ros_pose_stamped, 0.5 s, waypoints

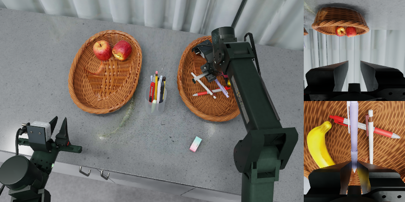R 557 -144 79, 37 1 -93, -53 82 -20, 9. L 284 292 159, 98 0 -19, 0 100 -1, 25. Camera 93 10 775, 42 5 -90, 14 -99 1
right_pose: {position: {x: 0.5574, y: -0.1436, z: 0.0794}, orientation: {x: -0.295, y: 0.936, z: -0.050, w: 0.183}}
right_gripper: {position: 0.0088}
left_pose: {position: {x: 0.2836, y: 0.2925, z: 0.1591}, orientation: {x: -0.001, y: 0.772, z: -0.004, w: 0.636}}
left_gripper: {position: 0.0245}

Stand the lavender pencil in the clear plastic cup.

right_pose: {position: {x: 0.5623, y: -0.1424, z: 0.1096}, orientation: {x: -0.286, y: 0.929, z: -0.035, w: 0.233}}
right_gripper: {position: 0.0000}
left_pose: {position: {x: 0.2836, y: 0.2924, z: 0.1589}, orientation: {x: -0.002, y: 0.773, z: -0.005, w: 0.635}}
left_gripper: {position: 0.0251}
